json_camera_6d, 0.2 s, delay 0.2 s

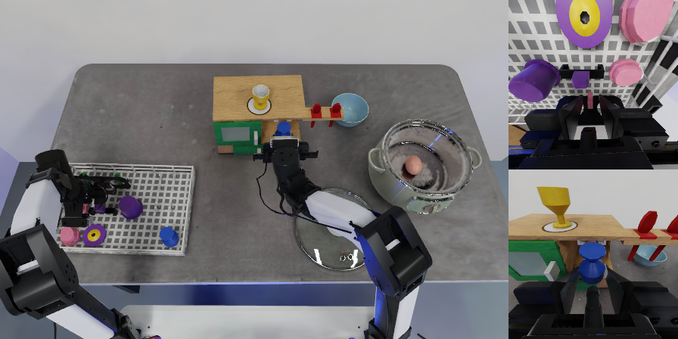R 78 -87 928, -3 -68 73, 100 -2 3, 44. L -438 67 934, 0 15 99, -100 -2 0, 31. Camera 915, 1 -46 -89
{"right": {"position": [0.078, -0.087, 0.928], "rotation": [0.000, -0.734, -0.679, 0.999, -0.023, 0.026], "gripper": 0.044}, "left": {"position": [-0.438, 0.067, 0.934], "rotation": [-0.019, 0.989, -0.146, -1.000, -0.019, 0.000], "gripper": 0.031}}

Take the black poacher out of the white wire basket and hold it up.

{"right": {"position": [0.078, -0.087, 0.929], "rotation": [-0.001, -0.735, -0.678, 0.999, -0.026, 0.027], "gripper": 0.000}, "left": {"position": [-0.438, 0.064, 0.940], "rotation": [-0.021, 0.990, -0.138, -1.000, -0.022, -0.003], "gripper": 0.000}}
